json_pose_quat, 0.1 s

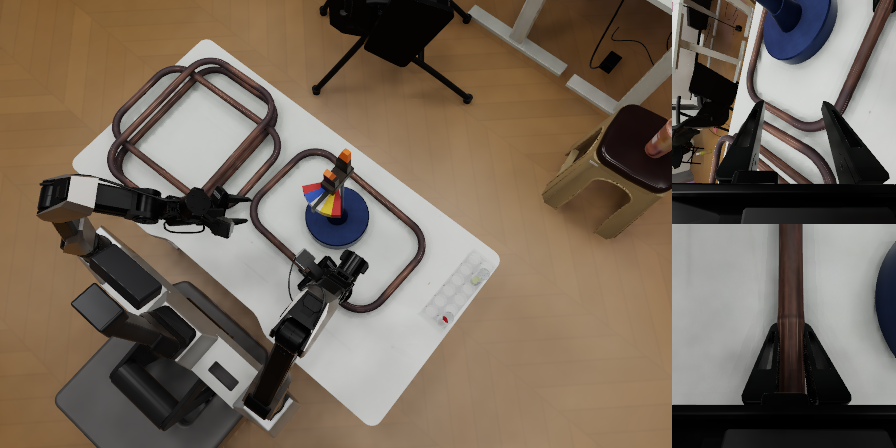R 327 -190 12, 5 71 -70, 100 -7 0, 19. L 325 -7 176, 67 -48 -56, -72 -25 -65, 52. Camera 120 -469 1435, 24 19 -95, 62 -78 0
{"right": {"position": [0.327, -0.190, 0.012], "rotation": [0.264, -0.673, -0.630, -0.283], "gripper": 0.019}, "left": {"position": [0.325, -0.007, 0.176], "rotation": [0.064, -0.640, 0.609, -0.464], "gripper": 0.052}}

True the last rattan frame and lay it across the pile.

{"right": {"gripper": 0.000}, "left": {"position": [0.329, -0.021, 0.176], "rotation": [0.062, -0.607, 0.646, -0.460]}}
